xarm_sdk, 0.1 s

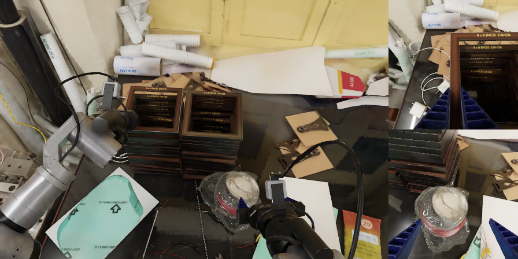R 439 -216 196, 80 14 -59, 15 -99 -3, 103. L 680 181 246, 79 -4 -61, -4 -100 1, 17. Camera 117 -40 957, 58 1 -81, 2 -100 0
right.set_servo_cartesian([438.6, -216.0, 196.0, -177.6, -54.0, 6.9])
right.set_gripper_position(850)
left.set_servo_cartesian([680.3, 181.0, 245.8, 179.4, -52.4, -2.0])
left.set_gripper_position(141)

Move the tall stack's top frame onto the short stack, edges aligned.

left.set_servo_cartesian([678.9, 181.1, 234.8, 179.5, -52.1, -1.9])
left.set_gripper_position(26)
